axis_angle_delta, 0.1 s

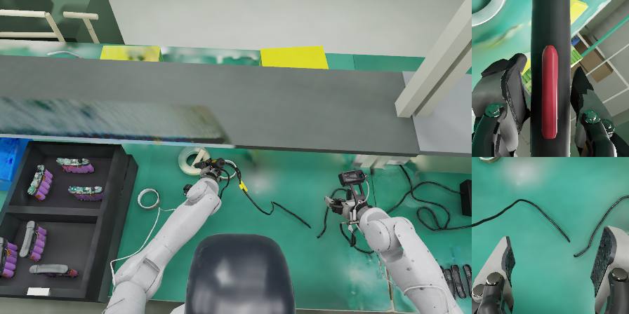R 455 -311 353, 66 31 -69, 28 -95 -16, 71. L 642 111 172, 81 -1 -59, 45 65 61, 35. Camera 42 -7 1376, 47 2 -88, 5 -100 0

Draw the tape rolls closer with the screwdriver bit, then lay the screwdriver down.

right position: 0.0 0.0 0.0; rotation: -0.11 -0.41 -0.91 0.1; gripper: 7.2
left position: 0.6 -0.9 -0.1; rotation: 0.55 0.57 -0.61 9.9; gripper: 0.0
